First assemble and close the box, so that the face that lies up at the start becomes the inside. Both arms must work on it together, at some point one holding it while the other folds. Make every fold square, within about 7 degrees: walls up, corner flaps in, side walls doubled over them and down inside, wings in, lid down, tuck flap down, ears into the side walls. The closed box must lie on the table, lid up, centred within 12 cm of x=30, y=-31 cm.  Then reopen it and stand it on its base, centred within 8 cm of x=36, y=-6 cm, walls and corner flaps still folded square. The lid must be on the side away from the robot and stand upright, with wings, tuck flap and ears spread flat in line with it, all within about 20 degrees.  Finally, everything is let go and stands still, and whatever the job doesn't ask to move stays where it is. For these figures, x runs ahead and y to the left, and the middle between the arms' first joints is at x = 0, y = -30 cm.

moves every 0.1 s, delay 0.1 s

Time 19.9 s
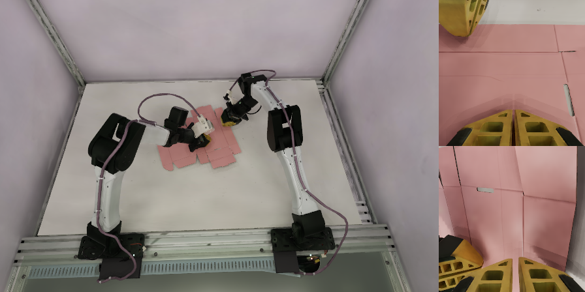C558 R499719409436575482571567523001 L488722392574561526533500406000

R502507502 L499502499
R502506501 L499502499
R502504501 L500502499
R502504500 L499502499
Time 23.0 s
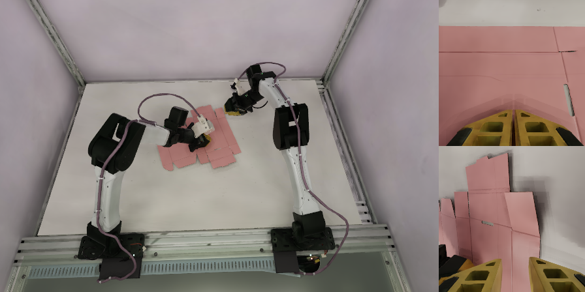C558 R503713422431572501570566527020 L488722392574561526533500406000

R495518527509505501500 L499502499
R495522523507505500500 L499502499
R496524517505504499500 L499502499
R497528511503503498500 L499502499
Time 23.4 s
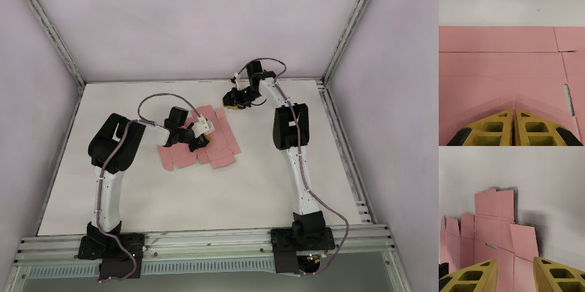C558 R501711429429569511569566530025 L488722392574561526533500406000

R497531507 L499502499
R497530505 L499502499
R497529505 L499502499
R497529504 L499502499
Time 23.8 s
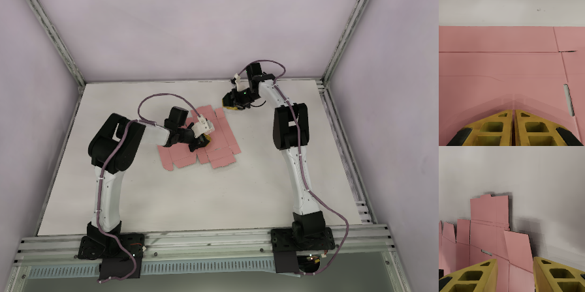C558 R501713430428568513569566530025 L488722392574561526533500406000

R497530504500501497500 L499502499
R498529503500501497500 L499502499
R498526504500500497500 L499502499
R498527503500500497500 L499502499
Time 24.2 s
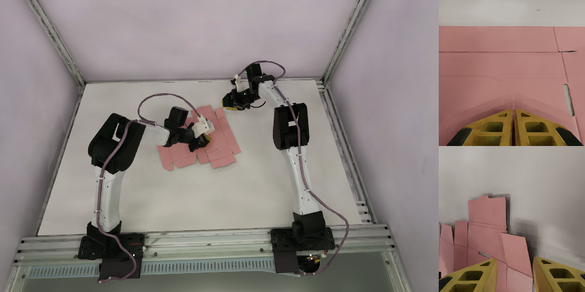C558 R501714431428568513568566530025 L488722392574561526533500406000

R498527502500500497500 L499502499
R498527502500500497500 L499502499
R498527502500500497500 L499502499
R498527501499500497500 L499502499
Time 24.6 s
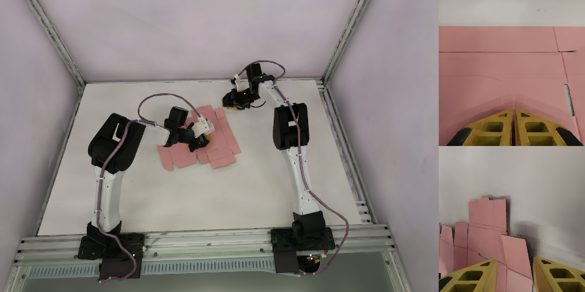C558 R501715431428568514569566531025 L488722392574561526533500406000

R499524499498500497500 L499502499
R498515498 L499502499
R499504499 L499502499
R499504499 L499502499
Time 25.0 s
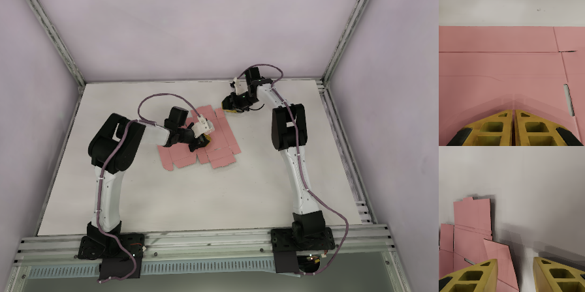C558 R501720432429569514570565530025 L488722392574561526533500406000

R500504498 L499502499
R500504498 L499502499
R500504498 L499502499
R497503498 L499502499
R494503499 L499502499
R492502500 L499502499
R490502500 L499502499
R489502499 L499502499
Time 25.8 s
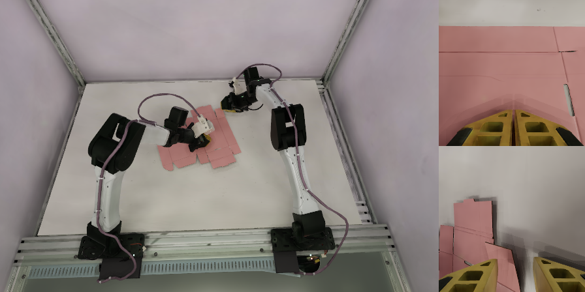C558 R499720432430570515570564531025 L488722392574561526533500406000

R491502497 L499502499
R491502496 L499502499
R491502496 L499502499
R492502496497501500500 L499502499
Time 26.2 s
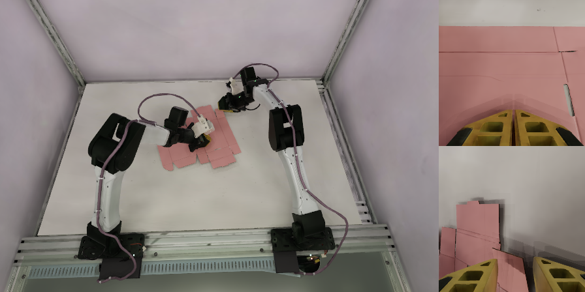C558 R497720432430570515570563532025 L488722392574561526533500406000

R495502496497501500500 L499502499
R497499496497501501500 L499502499
R498496496497501501500 L499502499
R498496496497501501500 L499502499
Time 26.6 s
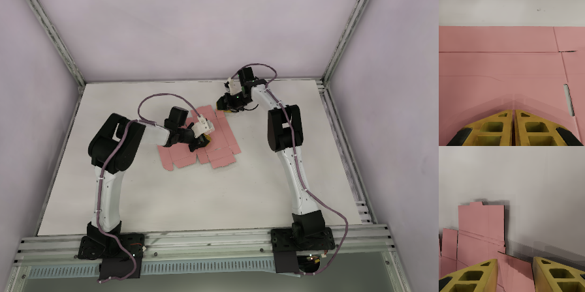C558 R495720432430570515570563532025 L488722392574561526533500406000

R498497496 L499502499
R498497496 L499502499
R498497496 L499502499
R498497496 L499502499
R498497496 L499502499
R498497496 L499502499
R499497496 L499502499
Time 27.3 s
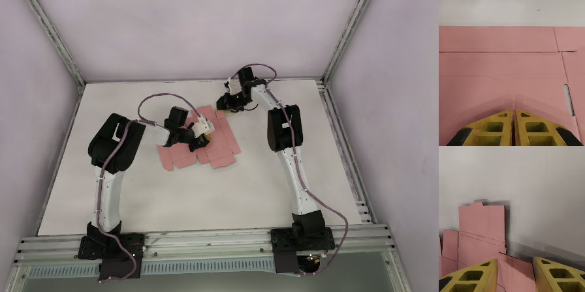C558 R495720431430570515570564531025 L488722392574561526533500406000

R499497497 L499502499
R500497497 L499502499
R500497497 L499502499
R500497497 L499502499
R499497498 L499502499
R500497498 L499502499
R500497498 L499502499
R500497498 L499502499
R500497498 L499502499
R502497499500500500496 L499502499
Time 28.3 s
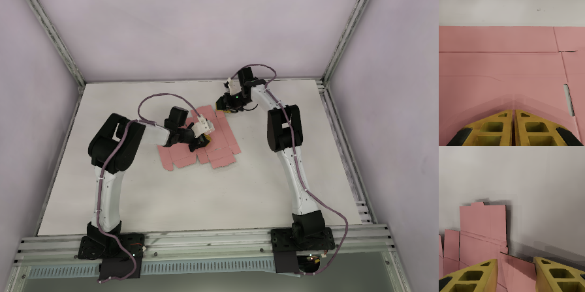C558 R495720431430570514570564530025 L488722392574561526533500406000

R504498499 L499502499
R503497500500500500490 L499502499
R502495502501500500492 L499502499
R501493504502500500491 L499502499
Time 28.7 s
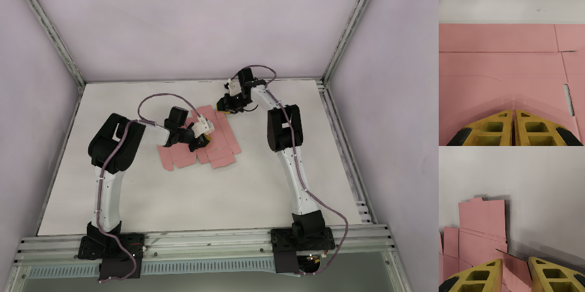C558 R495721430430570512570565529016 L488722392574561526533500406000

R499491507503500500495 L499502499
R497490509504500500500 L499502499
R496488512506500501500 L499502499
R495488514507501501492 L499502499
